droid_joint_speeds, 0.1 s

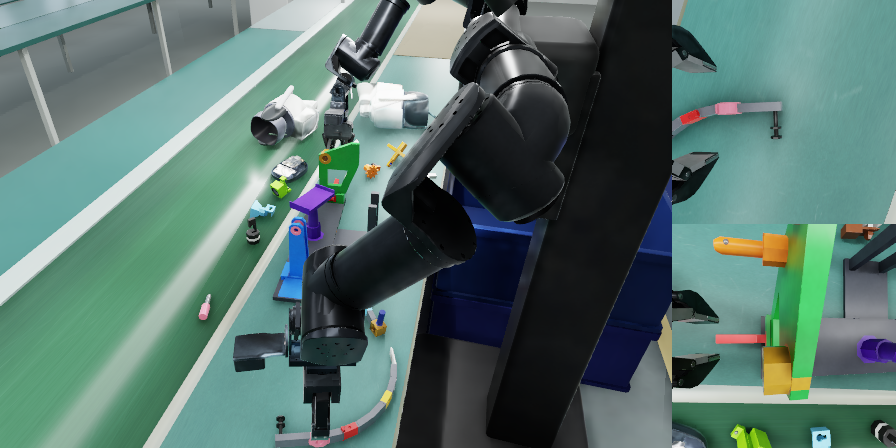R joints 79 -129 -33 -99 -39 11 30, 390 -277 94, -3 26 -96, 99 11 0, 32. L joints -34 96 -81 -100 117 35 21, 206 530 76, 5 4 -100, 32 -95 -2, 80. Camera 52 989 788, 21 -79 -57, -97 -26 0

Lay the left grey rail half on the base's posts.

[0.00, 0.00, 0.00, 0.00, 0.00, 0.00, 0.00, 0.70, 0.00, -0.06, 0.01, 0.12, 0.01, 0.09, -0.07, 0.25]
